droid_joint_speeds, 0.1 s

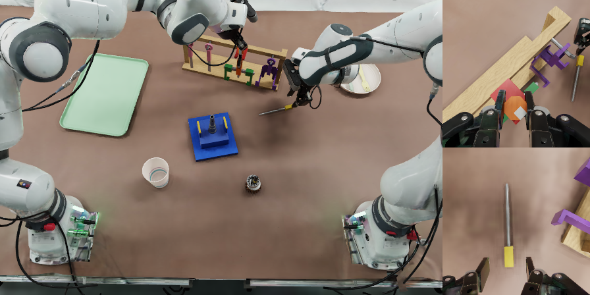R joints -3 20 26 -134 10 154 -92, 462 -283 58, -7 21 -97, 96 27 -1, 48. L joints -17 38 -37 -90 28 152 -2, 561 -72 244, 28 -44 -85, -86 -52 -2, 22. Camera -262 6 1100, 44 -1 -90, 1 -100 2

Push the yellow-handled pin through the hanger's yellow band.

[0.09, 0.17, -0.09, 0.09, -0.15, 0.01, 0.11, 0.44, 0.00, 0.02, 0.02, -0.05, 0.02, 0.07, -0.01, 1.00]
